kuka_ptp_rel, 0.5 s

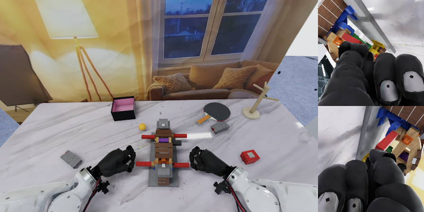R joints -33 -36 -30 -89 25 -25 -42, 408 -127 69, 1 93 -38, -94 14 32, 0, tips -44 -125 185, -36 -129 188, -50 -116 104, -25 -109 113, -14 -106 107. L joints 45 -36 14 -89 0 -14 46, 407 96 84, 7 -93 -36, 100 6 4, 0, tips -10 132 200, -4 126 193, -23 116 122, -2 109 119, 11 106 112. Camera 164 -9 619, 72 1 -69, 0 -100 -2

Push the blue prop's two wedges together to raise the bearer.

R: PTP_REL {A1 -0.08, A2 -1.07, A3 0.20, A4 -0.32, A5 0.30, A6 1.17, A7 -0.46}
L: PTP_REL {A1 -0.04, A2 -0.67, A3 -0.25, A4 -1.05, A5 -0.25, A6 1.72, A7 -0.28}
